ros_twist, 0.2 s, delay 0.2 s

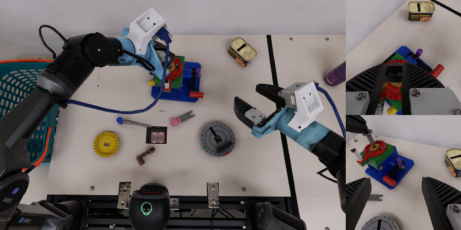R 309 -217 197, 71 55 -44, 53 -83 -18, 68. L 435 -2 193, 45 -55 -70, -77 -63 1, 18. Camera 109 -27 685, 29 1 -96, 1 -100 -1

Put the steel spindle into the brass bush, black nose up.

right_twist: {linear: {x: 0.000, y: 0.000, z: 0.000}, angular: {x: 0.00, y: 0.00, z: 0.00}}
right_gripper: {position: 0.069}
left_twist: {linear: {x: 0.000, y: 0.003, z: -0.012}, angular: {x: 0.00, y: 0.00, z: 0.00}}
left_gripper: {position: 0.000}
